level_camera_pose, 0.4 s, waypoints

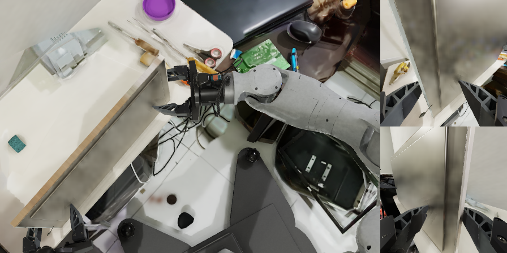R -78 845 317, -100 6 -5, -5 -1 100, 62. L -299 851 35, -23 35 91, 97 2 24, 65. Camera 1068, 0 96 27, 100 0 0
R481711329400506495495499600062 L425713259477535591597502524065

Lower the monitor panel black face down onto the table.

R483707327401514495498524597035 L428708258482530594594478525039
